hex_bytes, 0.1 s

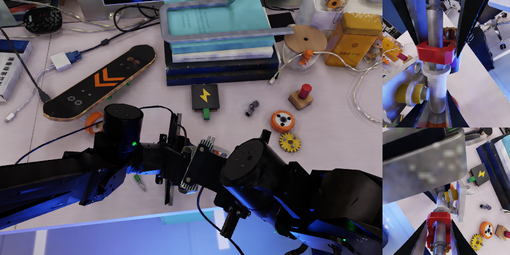R 61 478 185, -30 76 57, 39 -45 81, 27. L 34 528 225, 93 35 10, -11 53 -84, 18. Camera 605, 0 87 49, 100 0 0

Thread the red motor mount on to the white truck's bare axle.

7F07EE80C81B8017ECFFF800800800800800800FFF
